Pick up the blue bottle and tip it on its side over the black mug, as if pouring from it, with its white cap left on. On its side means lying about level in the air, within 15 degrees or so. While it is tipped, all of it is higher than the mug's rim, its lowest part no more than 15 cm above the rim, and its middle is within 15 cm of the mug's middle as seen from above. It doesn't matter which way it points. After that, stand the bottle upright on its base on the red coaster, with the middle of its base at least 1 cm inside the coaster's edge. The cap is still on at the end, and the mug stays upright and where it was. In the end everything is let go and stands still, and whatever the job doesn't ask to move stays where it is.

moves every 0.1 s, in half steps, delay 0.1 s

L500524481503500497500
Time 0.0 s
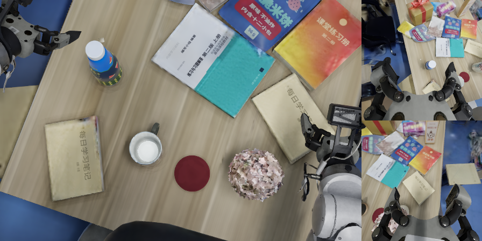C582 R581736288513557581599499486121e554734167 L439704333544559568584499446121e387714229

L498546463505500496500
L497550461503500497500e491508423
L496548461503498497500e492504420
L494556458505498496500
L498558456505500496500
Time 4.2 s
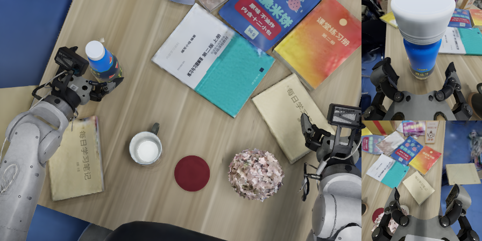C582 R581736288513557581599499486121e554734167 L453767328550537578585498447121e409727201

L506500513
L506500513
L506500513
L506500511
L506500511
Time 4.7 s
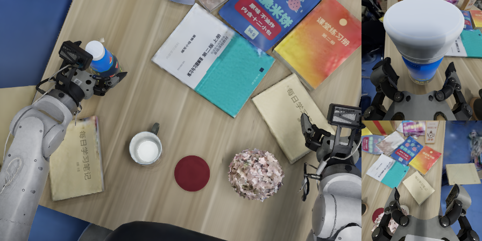C582 R581736288513557581599499486121e554734167 L454767331550537578585498447121e410727204

L503500508
L499500504500500500460
L498502501500500500460
L498500501500500500460
L498500501500500500460
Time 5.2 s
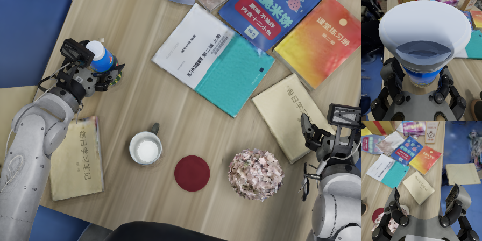C582 R581736288513557581599499486121e554734167 L455767332550537578585498447078e410728205

L498500501500500500460
L498500501500500500460
L498500501500500500460
L500500500500500500460
hold
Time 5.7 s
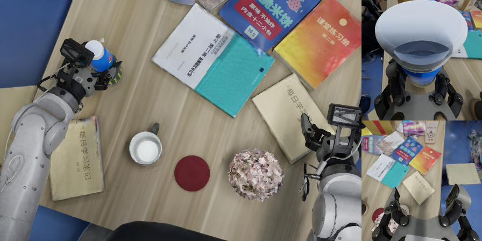C582 R581736288513557581599499486121e554734167 L455767332550537578585498447071e410727205

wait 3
L500474500
L500450500
L499420503
L498412501
L498402501
L498400501
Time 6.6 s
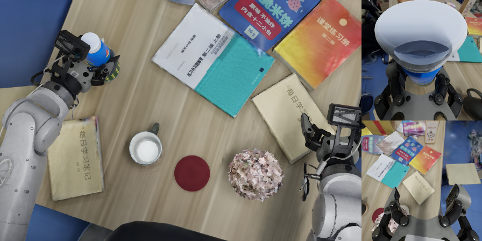C582 R581736288513557581599499486121e554734167 L455750332550538577584497446071e409727204

L504404492
L510410486
L509446489
L503480495
hold
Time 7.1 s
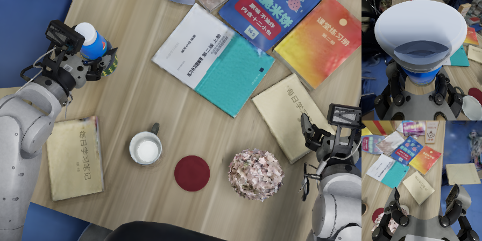C582 R581736288513557581599499486121e554734167 L457735330551537578584498446071e408727204

hold
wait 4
L516490478508510506490
L532480456516520509490
L543488439518526511490
L544498437516526509490
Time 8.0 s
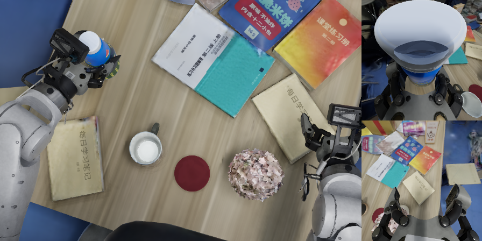C582 R581736288513557581599499486121e554734167 L461731323557532576578507438070e405725200

L529506454508518506490
L530504456511518507490
L539502445517522507490
L533504453510518505490
L528506457508516506490
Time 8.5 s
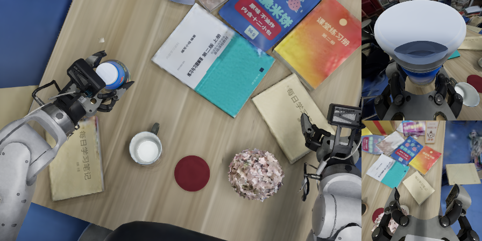C582 R581736288513557581599499486121e554734167 L469732311567527569567518428070e400721193

L532500456515516506490
L533504453512516504490
L520506470505510503490
L516502478505510503490
L517500475507510502490
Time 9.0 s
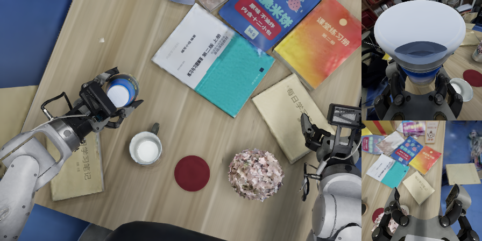C582 R581736288513557581599499486121e554734167 L474731304573523564558528424070e397718189

L517502475505510503490
L514504478505508503490
L513502483505506503490
L512502485
L510500486502504499490
